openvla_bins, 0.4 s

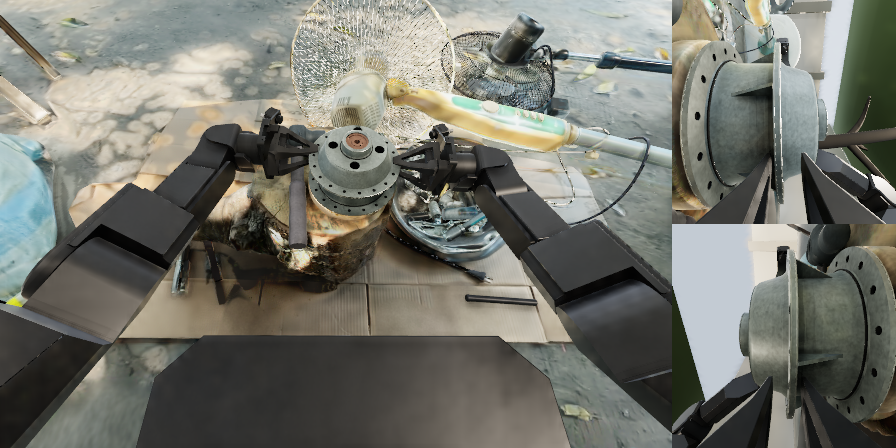R 117 -111 564, -100 -6 1, -2 48 88, 22. L -46 -134 568, 100 7 0, 3 -48 -88, 23. Base. Camera 759, 0 -50 -87

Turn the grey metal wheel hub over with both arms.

137 127 121 130 125 126 62 111 128 124 129 127 132 62 128 128 128
